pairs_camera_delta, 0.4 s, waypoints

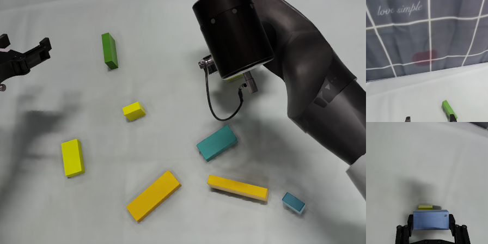R 80 -99 714, 11 -5 99, 92 -38 -12, 60. L -247 -119 715, 33 -59 74, 94 13 -31, 71. Camera 710, -25 -33 -91

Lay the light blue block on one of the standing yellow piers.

R: position x=+2 y=+2 z=+21 rotation rx=-0.1 ry=-0.5 rz=-0.7 grip=-13
